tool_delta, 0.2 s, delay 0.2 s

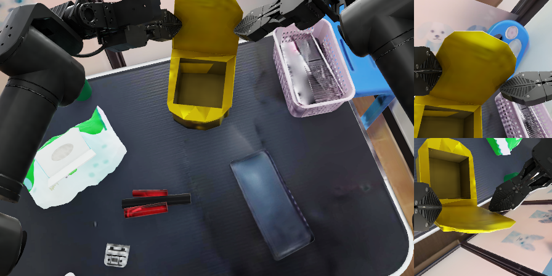R 72 674 496, -65 75 11, 16 0 99, 0. L -69 681 517, 53 66 53, 17 52 -83, 0. Camera 827, 0 93 37, 100 0 0

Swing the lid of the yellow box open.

R500505501500500500500 L493496501500498499500
